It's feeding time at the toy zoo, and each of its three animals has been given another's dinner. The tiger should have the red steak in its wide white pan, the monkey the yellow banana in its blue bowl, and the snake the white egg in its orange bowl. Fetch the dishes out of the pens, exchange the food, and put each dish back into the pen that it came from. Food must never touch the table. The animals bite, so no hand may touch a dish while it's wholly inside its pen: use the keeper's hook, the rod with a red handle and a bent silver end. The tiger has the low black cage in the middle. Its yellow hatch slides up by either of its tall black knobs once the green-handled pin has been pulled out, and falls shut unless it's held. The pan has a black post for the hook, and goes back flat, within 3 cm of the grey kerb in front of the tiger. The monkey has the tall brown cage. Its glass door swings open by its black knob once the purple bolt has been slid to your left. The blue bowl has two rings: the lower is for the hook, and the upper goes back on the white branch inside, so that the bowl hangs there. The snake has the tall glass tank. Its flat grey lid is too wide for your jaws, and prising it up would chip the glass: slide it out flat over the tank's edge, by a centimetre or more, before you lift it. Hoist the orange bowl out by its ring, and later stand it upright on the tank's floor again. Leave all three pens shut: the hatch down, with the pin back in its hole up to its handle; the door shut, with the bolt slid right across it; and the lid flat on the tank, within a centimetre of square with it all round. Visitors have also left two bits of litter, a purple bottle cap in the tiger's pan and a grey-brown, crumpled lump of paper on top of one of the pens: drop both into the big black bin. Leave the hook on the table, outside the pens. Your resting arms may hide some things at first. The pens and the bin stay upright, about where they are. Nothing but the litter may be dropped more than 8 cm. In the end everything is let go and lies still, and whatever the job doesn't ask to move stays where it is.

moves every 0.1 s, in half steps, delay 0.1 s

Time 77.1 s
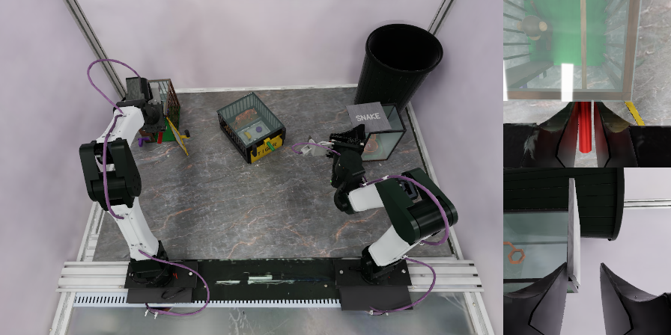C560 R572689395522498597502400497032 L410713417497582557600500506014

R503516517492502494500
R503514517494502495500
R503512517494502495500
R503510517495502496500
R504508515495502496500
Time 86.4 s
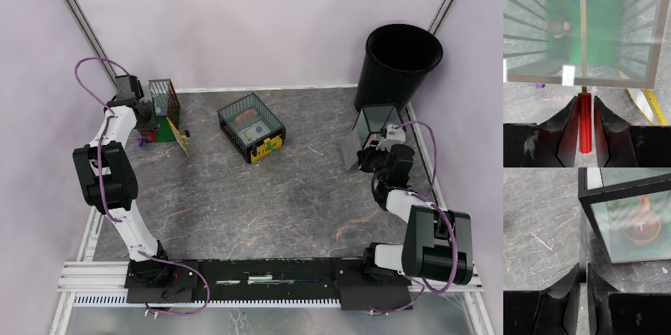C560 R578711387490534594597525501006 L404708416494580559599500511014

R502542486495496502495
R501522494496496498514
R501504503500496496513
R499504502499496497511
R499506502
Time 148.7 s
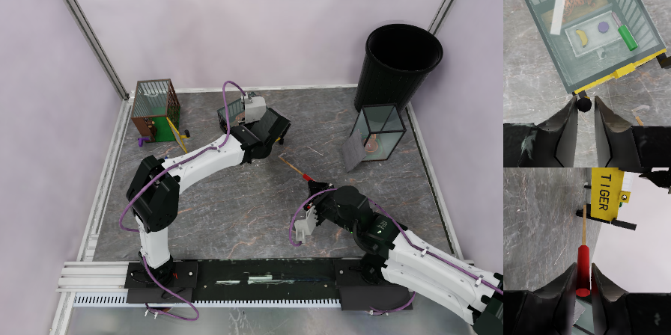C560 R530699352437542566477410536013 L492697394488557581599500514015

R505572465471492482490
R507574466471492482490
R507574466471492482490
R505574465471492482490
R504570467474492484490
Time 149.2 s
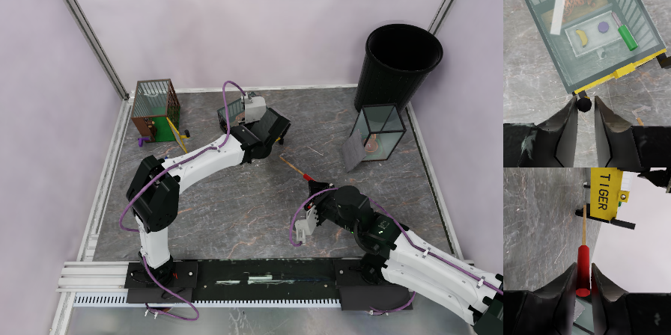C560 R530700351438544565476411538013 L492697394488557581599500514015

R504560471478492486490
R507546479483494490490
R508534486488498492490
R509526491492498494490
R506518496
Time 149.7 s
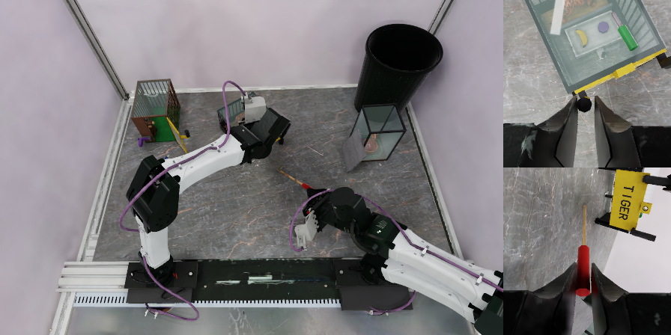C560 R530706348438553558470416545013 L492697394488557581599500514015

R507512499
R505508502
R505502504
R503498503
R499496502
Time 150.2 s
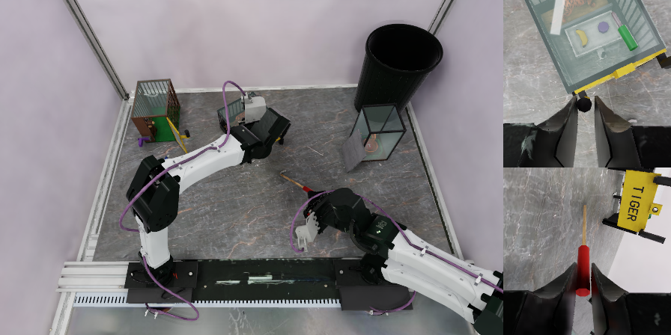C560 R531709347439555556469418547013 L492697394488557581599500514015

R499496502
R499496502
R499496502
R499496502
R499496502
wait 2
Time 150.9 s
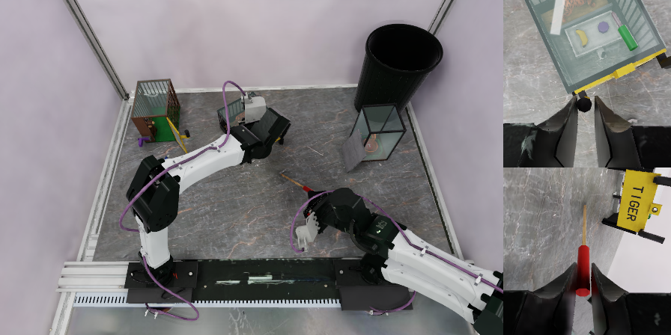C560 R531708347439555556468417547013 L492697394488557581599500514015

hold
R477470516511494505490
R456444531522488510490
R440436552525490513490
R432430568526494516490
R428430582528500521490
R428432588530504526490
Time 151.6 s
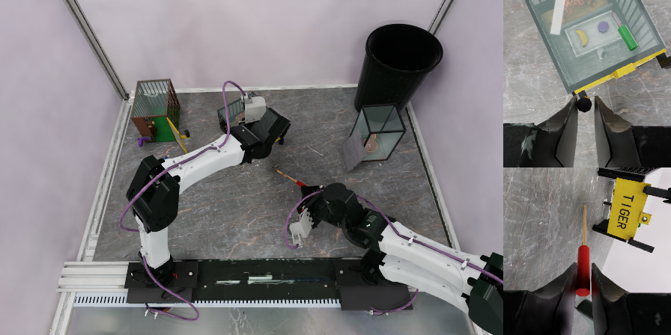C560 R525708353437553557466415541014 L492697394488557581599500514015

R432442588530504531490
R435450587530506531490
R442458579530506531490
R448464571530504531490
R452466564528504530490
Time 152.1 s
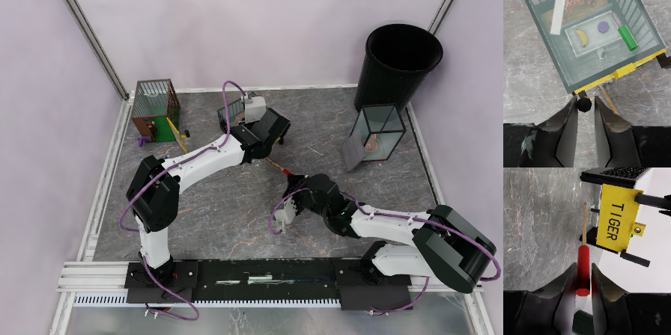C560 R516712365435546561472411536014 L492697394488557581599500514015

R458468560529504528490
R461470548527502528490
R463470543527502528490
R470472537524502524490
R475476531521502522490
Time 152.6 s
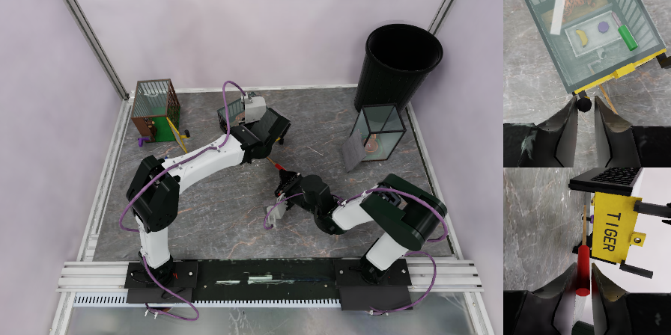C560 R510718372433534565480406528014 L492697394488557581599500514015

R480476524518502519490
R484472521515502515490
R488476517512502512490
R492480514508502510490
R492490512504502506490
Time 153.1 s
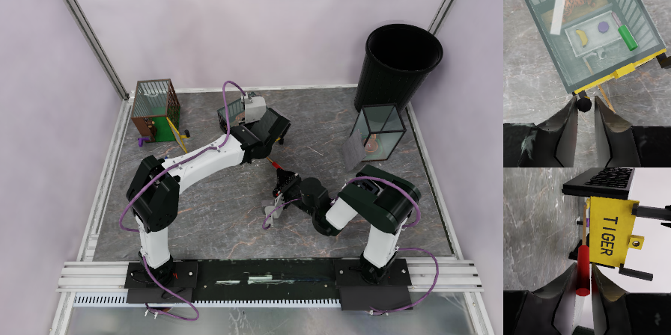C560 R509718374431528567484404524013 L492697394488557581599500514015

R493498510
R495500511501502503490
R495498511
R493492510
R493486510
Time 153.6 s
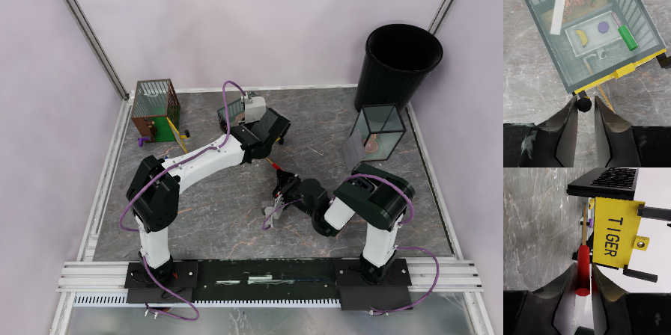C560 R509720374431529567483405525013 L492697394488557581599500514015

R493486510505502504490
R493486510505502504490
R495486511505502504490
R495486511
R495488511
R496490509
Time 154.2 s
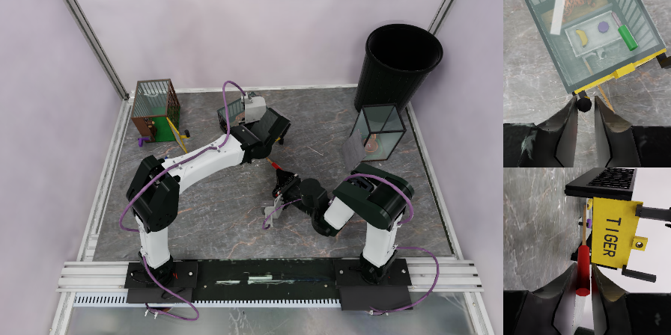C560 R508719374431527567485404524013 L492697394488557581599500514015

R499494506
R502500501
hold
hold
hold
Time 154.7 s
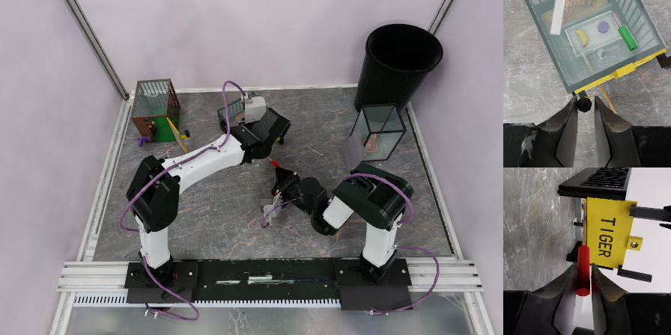C560 R508718375431526568486404523013 L492697394488557581599500514015

hold
R504506500496500498490
R510510502495502498490
R517514506492504494490
R522516505490504493490
R518514504490504493490
R517512501490504493490
